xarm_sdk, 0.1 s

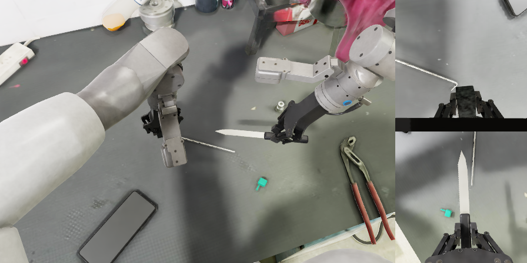R 368 -203 143, 12 41 -91, 85 -51 -11, 17. L 497 16 79, 11 7 -99, 6 100 8, 29. Camera 133 59 713, 46 -17 -87, -34 -94 0
right.set_servo_cartesian([368.5, -202.8, 142.9, -172.8, -24.1, 56.0])
right.set_gripper_position(194)
left.set_servo_cartesian([497.2, 15.7, 79.1, 175.6, 6.2, 176.2])
left.set_gripper_position(342)

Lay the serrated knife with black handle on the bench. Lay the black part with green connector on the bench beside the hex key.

right.set_servo_cartesian([372.5, -215.6, 150.6, -172.4, -23.9, 55.8])
right.set_gripper_position(0)
left.set_servo_cartesian([465.0, -8.9, 84.3, 174.2, 5.5, 161.5])
left.set_gripper_position(185)
